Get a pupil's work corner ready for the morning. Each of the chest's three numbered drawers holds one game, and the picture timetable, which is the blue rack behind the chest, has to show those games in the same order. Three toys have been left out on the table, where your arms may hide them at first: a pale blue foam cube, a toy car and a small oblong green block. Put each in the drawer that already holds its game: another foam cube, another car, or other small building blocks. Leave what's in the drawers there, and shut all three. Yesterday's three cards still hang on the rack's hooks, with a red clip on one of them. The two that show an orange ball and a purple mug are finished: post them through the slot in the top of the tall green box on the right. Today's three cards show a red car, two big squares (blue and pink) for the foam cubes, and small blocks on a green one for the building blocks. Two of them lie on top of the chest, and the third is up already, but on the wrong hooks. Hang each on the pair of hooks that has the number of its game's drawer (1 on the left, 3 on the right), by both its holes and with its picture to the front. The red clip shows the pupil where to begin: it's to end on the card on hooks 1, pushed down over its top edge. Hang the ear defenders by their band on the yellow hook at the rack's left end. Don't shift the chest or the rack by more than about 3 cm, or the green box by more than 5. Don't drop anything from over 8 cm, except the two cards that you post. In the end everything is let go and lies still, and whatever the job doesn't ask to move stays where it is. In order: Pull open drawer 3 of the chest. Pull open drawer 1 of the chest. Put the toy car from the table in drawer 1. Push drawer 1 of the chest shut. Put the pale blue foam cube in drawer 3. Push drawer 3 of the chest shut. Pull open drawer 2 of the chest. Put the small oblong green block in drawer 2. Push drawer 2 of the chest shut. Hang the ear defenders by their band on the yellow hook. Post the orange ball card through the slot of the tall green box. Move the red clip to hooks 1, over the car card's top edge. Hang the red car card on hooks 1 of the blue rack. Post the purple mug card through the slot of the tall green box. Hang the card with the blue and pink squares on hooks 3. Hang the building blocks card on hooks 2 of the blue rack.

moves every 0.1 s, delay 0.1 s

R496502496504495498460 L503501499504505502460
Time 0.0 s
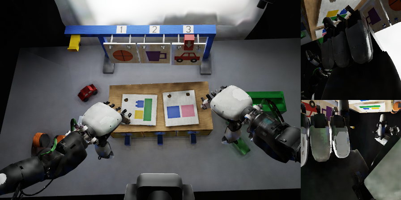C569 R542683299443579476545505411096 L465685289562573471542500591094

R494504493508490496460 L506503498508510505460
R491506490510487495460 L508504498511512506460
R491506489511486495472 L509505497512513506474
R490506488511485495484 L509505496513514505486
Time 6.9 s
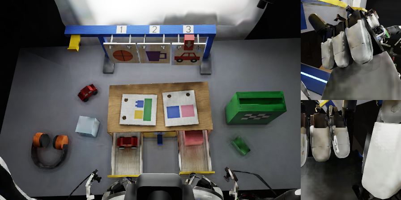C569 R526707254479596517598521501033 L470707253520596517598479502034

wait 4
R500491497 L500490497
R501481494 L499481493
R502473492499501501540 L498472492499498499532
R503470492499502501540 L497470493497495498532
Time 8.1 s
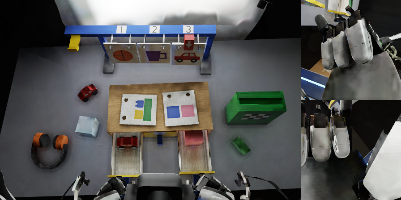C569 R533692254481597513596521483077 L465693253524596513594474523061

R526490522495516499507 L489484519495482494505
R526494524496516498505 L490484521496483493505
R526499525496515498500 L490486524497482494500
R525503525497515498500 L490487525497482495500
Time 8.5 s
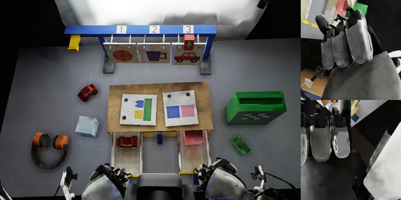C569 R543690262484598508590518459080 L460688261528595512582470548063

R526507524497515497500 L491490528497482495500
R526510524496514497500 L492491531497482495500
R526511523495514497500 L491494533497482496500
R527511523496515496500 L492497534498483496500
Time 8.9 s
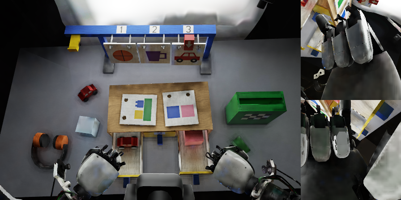C569 R553694270489599503579511440080 L455686273530594515564469570063

R527509523496516497500 L490500535498484497500
R526508522496516498500 L490502535497485497500
R528505523497516498500 L488503535496485497500
R529504523498516499500 L488503535496485496500
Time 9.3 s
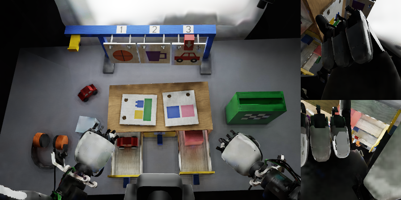C569 R564698278491600498562504422080 L450687286531594516544471585063

R527504522498514498500 L489504535496485496500
R524506520497512498500 L489505535496485495500
R514504512498506499500 L491505535495485493500
R506501506 L490505535495485493500
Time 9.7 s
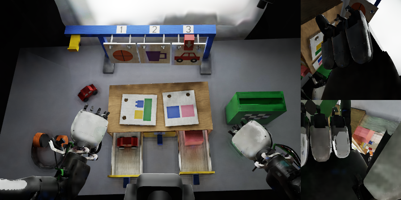C569 R572699284492600496549500413080 L445689297533593516524475594063

R501500502 L492503536495486492500
L492503537495486491500
L492502538495486490500
L492501538496486490500
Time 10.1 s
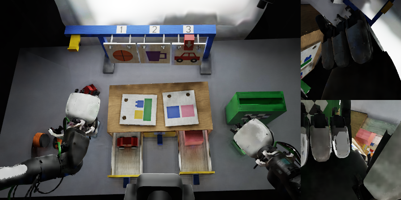C569 R573699284493600495549500413081 L441691310540591516501483598063

L492500539497486490500
L491500538497486490500
L489501538497486490500
L488502536497486491500
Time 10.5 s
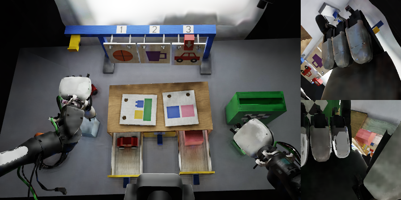C569 R573699285493600495549500413081 L437692323548586519479491597063

L493501524499492495500
L493502520500493496500
L492505517498492496500
L490505517498492497500
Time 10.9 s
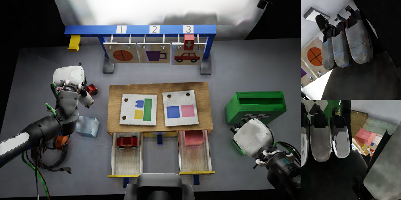C569 R573699285493600496549500413081 L432694333552582523464497593063

L493502514500494498500
L495504509500496499500
L496506506499497499500
L496507505499497499500
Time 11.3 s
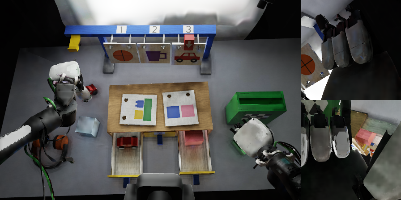C569 R573699285493600496549500413081 L429694336552582526458498591063

L496506504499497500500
L496507503
L497506503499498499500
L496506503499497500500
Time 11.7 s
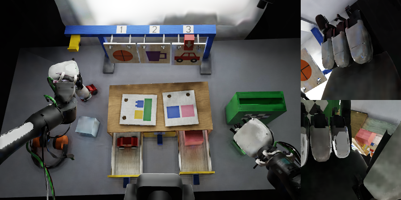C569 R573699285493600496549500413081 L427697338551582527454499589063

L498504503
L501503501
L502501500
hold
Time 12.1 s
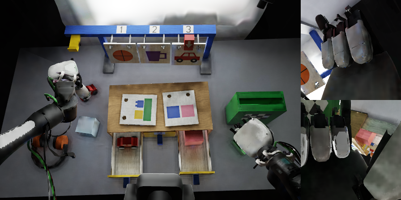C569 R573699285493600496549500413081 L427698339550582528453499588063

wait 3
L501508500
L501515500
L501519499
L501517499
L500514500
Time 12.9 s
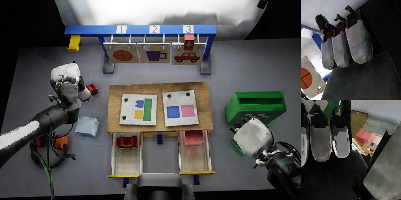C569 R573699285493600496549500413081 L427704338551581528452500588063

L499509500
L499507500
L499507500
L500508500
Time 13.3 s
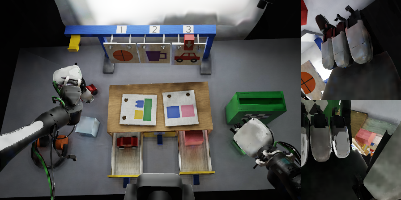C569 R573699285493600496549500413081 L427706339551582528452500588063

L500508500
L500508500
L500506500
L500503500500501500460
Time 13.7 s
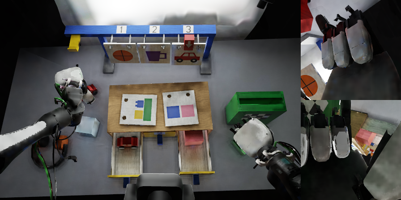C569 R573699285493600496549500413081 L427709338550582528452500588063

L500500500500501500460
L498500500500500500460
L499500500500500500465
L499500500500500500477
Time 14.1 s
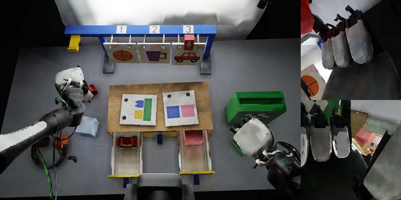C569 R573699285493600496549500413081 L428710339551582528453500588026

L499500500500500500478
L499500500500500500478
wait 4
L500488500
L500477501
L504468498501501499490
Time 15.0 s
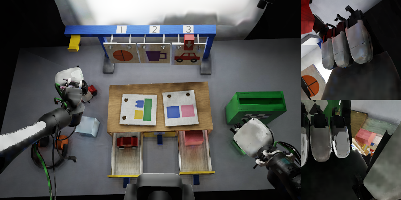C569 R573699285493600496549500413081 L427707338551582526453501588026

L506465496502502498490
L511470486500504498490
L515474479499506498490
L519477474499507497490
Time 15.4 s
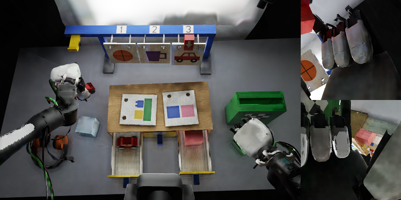C569 R573699285493600496549500413081 L430697335552582524457501590026

L519479472500508497490
L518480471500508498490
L517481470499508499490
L518482470499508499490
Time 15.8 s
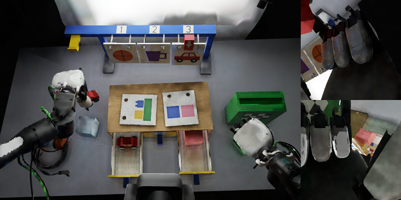C569 R573699285493600496549500413081 L436690324556581517467504594026

L518483470499508498490
L519485469499507498490
L519486469499507499490
L521489468498508499490
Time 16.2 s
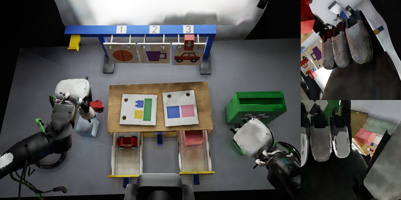C569 R573699285493600496549500413081 L443684311558581508478506597026

L522490469498508499490
L524493470498508499490
L525495471498508499490
L526497470497508499490
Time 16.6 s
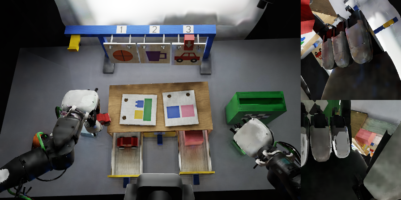C569 R573699285493600496549500413081 L450682301559581500487509599026

L525498470497508499490
L526499469497509500490
L526501468497510500490
L526501468497509499490
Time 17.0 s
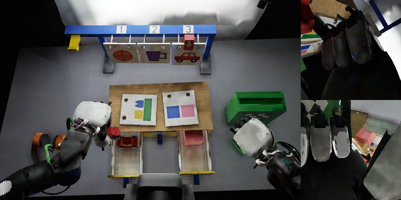C569 R573699285493600496549500413081 L460682288558581489500513599026

L525502468497509500490
L524505469498509500490
L523509470498509499490
L513517480498505500490
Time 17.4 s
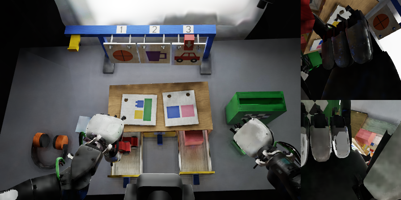C569 R573699285493600496549500413081 L468684278556581481511516598025

L505523491
L500526497
L499527499
L500517499
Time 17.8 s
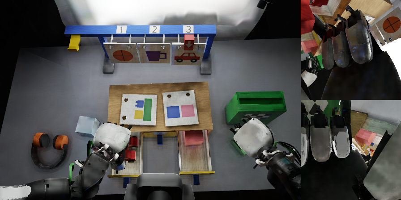C569 R573699285493600496549500413081 L469693275556580480512516598025

L501514499
L502514501
L500515501
L501510499
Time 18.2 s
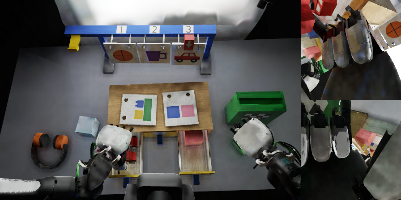C569 R573699285493600496549500413081 L469699275555581479512517598025

L501507500
L501507501
L501508501
L501508501
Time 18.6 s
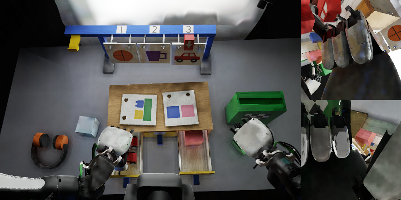C569 R573699285493600496549500413081 L469701275555581479512517598025

L501507501
L501507501
L501504501
hold
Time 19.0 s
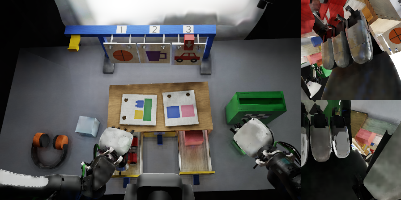C569 R573699285493600496549500413081 L469704275555581479512517598025

hold
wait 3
L500500500500500500517
L500500500500500500517
L500500500500500500514
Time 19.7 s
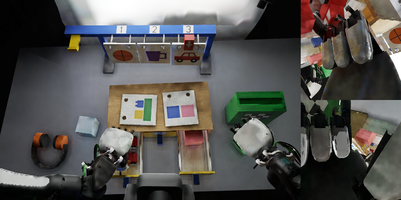C569 R573699285493600496549500413081 L469704275555581479512517598029

L500500500500500500509
L500500500500500500506
L500500500500500500505
hold
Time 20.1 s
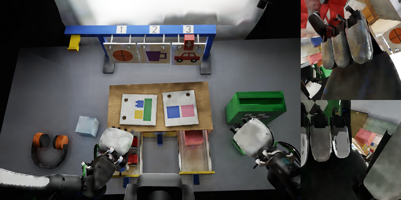C569 R573699285493600496549500413081 L469704275555581479512517598033

hold
L501488500
L501477500
L502468501
L501467501
L502471496503505500493
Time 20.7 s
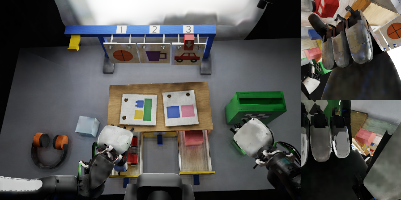C569 R573699285493600496549500413081 L470697275555581479512517598034

L503474492504509502493
L502485485505513505500
L502494481506515506500
L500500475505517508500
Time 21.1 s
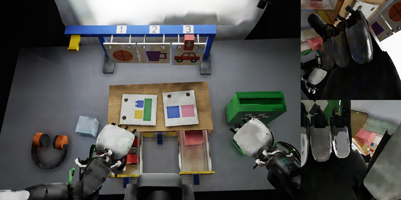C569 R573699285493600496549500413081 L470688273547585478525510596031

L501502472505517507500
L502500471506517505500
L500500469505517505500
L500500469504518505500
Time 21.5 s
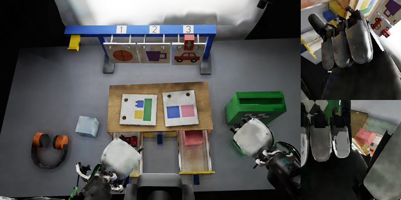C569 R573699285493600496549500413081 L471688263532592478551503586031

L499500471504518504500
L497502476505517505500
L495505480505517506500
L496508484505517505500
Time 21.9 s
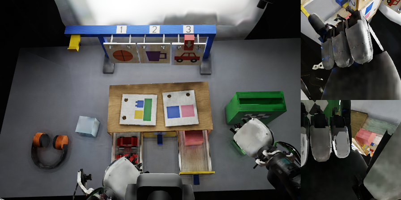C569 R573699285493600496549500413081 L471688255522595479569500572031

L495510488506516505500
L495508493503509504500
L496508496501505503500
L498508499502504502500
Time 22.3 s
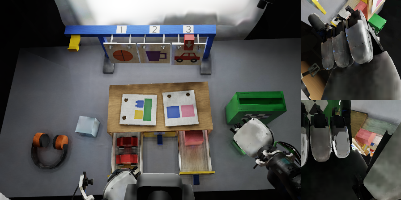C569 R573699285493600496549500413081 L470690250513597482581500558031

L499509499502504501500
L499509498501504501500
L499509499502505502500
L498507499502504502500
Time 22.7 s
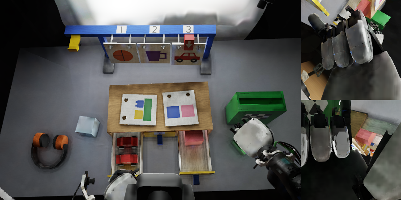C569 R573699285493600496549500413081 L470693251510598485585499552031

L499505498
L499502499
hold
hold
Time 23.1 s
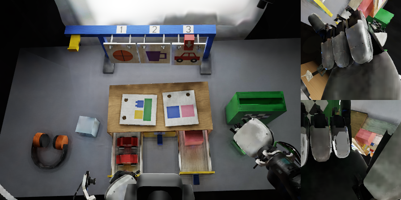C569 R573699285493600496549500413081 L469694250509599485586500551031

hold
L500509503
L501517505
L500515515
L500508524
L499501533
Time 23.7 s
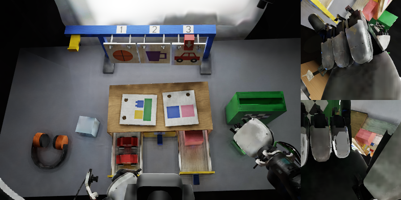C569 R573699285493600496549500413081 L470700254509598483586500550031

L497499537
L496498539
L496498539
L496498539
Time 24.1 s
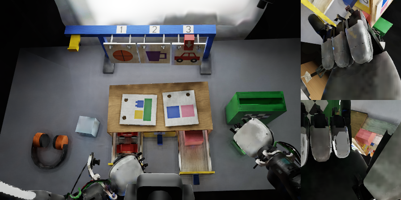C569 R573699285493600496549500413081 L470700264509598482586501550031

L496498539
L497498537
L497499533
L498499525
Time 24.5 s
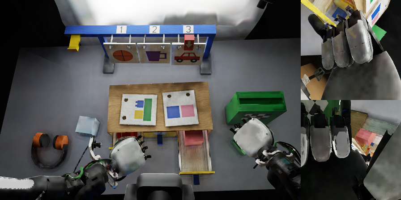C569 R573699285493600496549500413081 L470700278509598483586501551031

L498499520
L499499516
L499499512
L499499510
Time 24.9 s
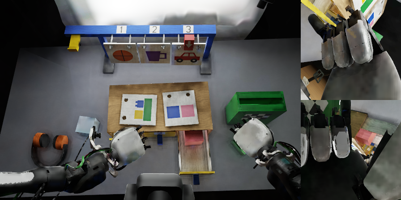C569 R573699285493600496549500413081 L469700284509598484586501551031

L499499510
L500499510
L500499510
L499499510
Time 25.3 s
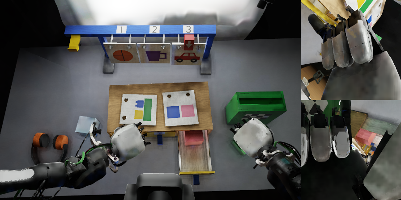C569 R573699285493600496549500413081 L469700286509598484586501551031

L499499511
L499499508
L500499505
L500499503
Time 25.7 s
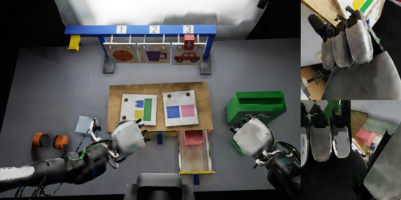C569 R573699285493600496549500413081 L469700288509598484586501551031

L499499503
L499499503
L499499503
L500499503
L500499503
L500499503
L500499502
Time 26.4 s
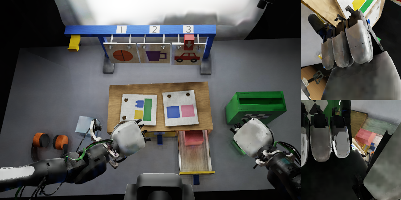C569 R573699285493600496549500413081 L469700288508598484586501551031

L499499502
L500499502
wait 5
L499491495
L499483488
L496475484500497498540
L494473479498494497540
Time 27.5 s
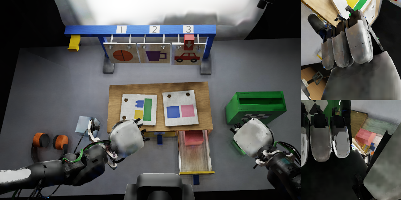C569 R573699285493600496549500413081 L468694288510599488585498553037

L485476483496489498540
L478480486495485497536
L474485494495482497526
L471489501496482498517
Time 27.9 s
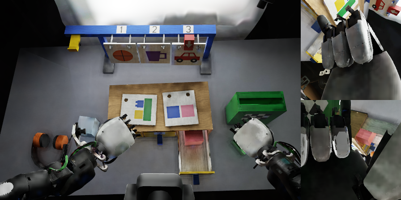C569 R573699285493600496549500413081 L462685287517598489574495567073

L473496506496483498510
L474501511496484497507
L476508513494485497505
L477512514494486498500
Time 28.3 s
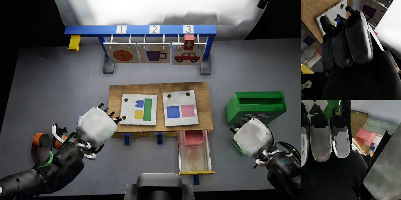C569 R573699285493600496549500413081 L448683294524597492552494585083

L478513514494486497500
L481514511493486496500
L490511504494492497500
L492510501495493497500
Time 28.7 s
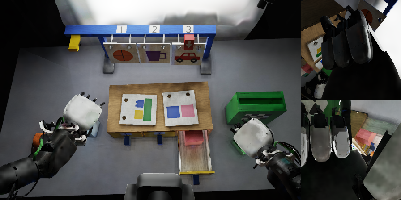C569 R573699285493600496549500413081 L438686302528596494534496594083

L491511499495492497500
L490511500495491497500
L493510499496494498500
L498511496496496498500
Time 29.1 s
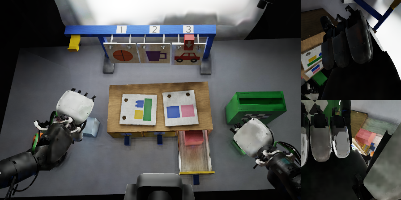C569 R573699285493600496549500413081 L434687304531595496524496597083

L500513494496498498500
L502513492496498498500
L501512492496498498500
L502512493496498498500
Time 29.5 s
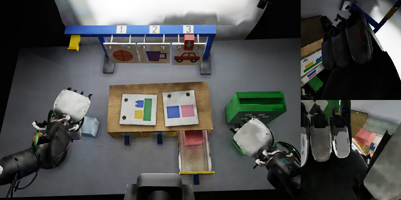C569 R573699285493600496549500413081 L432689306532595498518496598083

L501512493496499498500
L503511492496499498500
L504509491496500499500
L506507491496501498500
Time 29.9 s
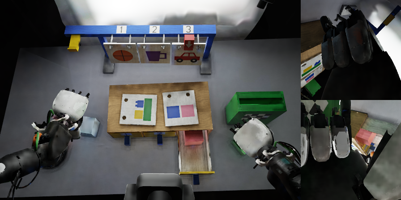C569 R573699285493600496549500413081 L430691306533594499514496599083

L507506491496502498500
L506505491496501499500
L506505491496501499500
L507506490496501498500
